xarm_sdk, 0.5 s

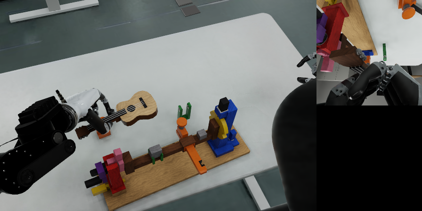R 441 -319 205, 44 90 -8, 89 -41 21, 32, tips -46 122 179, -51 176 197, -52 124 145, -72 130 134, -91 136 124. L 437 167 189, -9 -74 -66, 99 -10 -3, 17, tips 52 115 185, 55 170 196, 55 125 144, 76 130 135, 96 133 126. Camera -14 172 858, 56 -15 -82, -26 -97 0
right.set_servo_cartesian([441.2, -319.2, 204.8, 110.6, -77.2, 134.0])
right.set_gripper_position(295)
right.move_thumb(-46.3, 121.8, 179.0)
right.move_index(-51.1, 176.0, 196.6)
right.move_middle(-52.4, 124.5, 144.9)
right.move_ring(-71.6, 130.1, 133.8)
right.move_little(-90.9, 136.1, 123.7)
left.set_servo_cartesian([436.6, 166.8, 189.1, -177.1, 48.3, 86.6])
left.set_gripper_position(159)
left.move_thumb(51.9, 115.3, 185.1)
left.move_index(55.0, 170.4, 195.8)
left.move_middle(55.1, 125.0, 144.0)
left.move_ring(75.9, 129.7, 135.3)
left.move_little(96.2, 133.3, 126.4)

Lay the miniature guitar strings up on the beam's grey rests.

right.set_servo_cartesian([441.0, -319.2, 204.7, 110.4, -77.2, 134.2])
right.set_gripper_position(330)
right.move_thumb(-46.2, 122.2, 178.8)
right.move_index(-51.2, 175.1, 196.6)
left.set_servo_cartesian([426.6, 134.7, 197.4, -177.3, 48.4, 83.9])
left.set_gripper_position(0)
left.move_thumb(51.9, 115.2, 185.1)
